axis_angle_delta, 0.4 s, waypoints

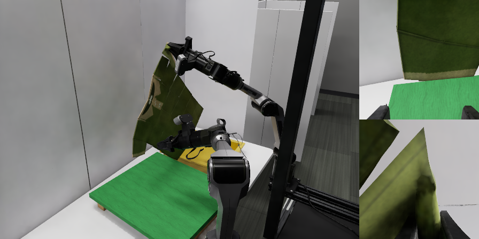R 436 -50 632, 95 4 32, -32 17 93, 11. L 323 152 330, 91 13 -39, 2 -96 -27, 44. Camera -238 874 866, 51 -74 -43, -82 -57 0

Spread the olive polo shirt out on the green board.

right position: -0.1 0.0 0.0; rotation: 0.71 0.00 -0.71 0.5; gripper: 0.0
left position: 4.8 -1.3 -1.5; rotation: -0.34 -0.25 0.91 12.4; gripper: 4.5
